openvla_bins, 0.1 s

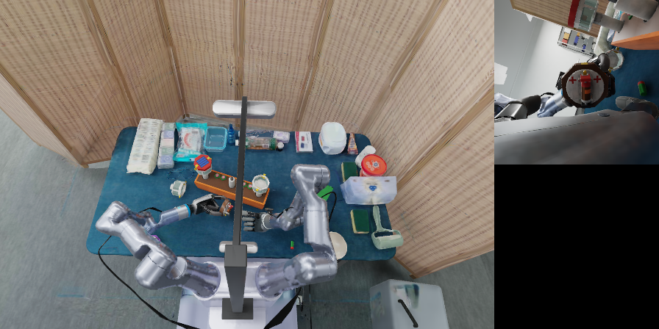R -34 207 1253, -89 -42 19, 9 25 96, 87, tips -17 78 138, -22 154 133, -28 82 85, -45 82 78, -63 85 72. L -102 189 1279, 93 14 -35, 37 -47 80, 73, tips -1 79 136, 12 145 149, 16 84 79, 34 89 74, 51 88 66. Camera 1331, 3 -52 -85

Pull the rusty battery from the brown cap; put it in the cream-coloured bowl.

126 128 129 129 129 126 229 128 128 128 128 128 128 128 128 128 128 128 128 128 128 128 128 128 128 128 128 128 67 128 128 128 128 128 128 128 128 128 128 128 128 128 128 128
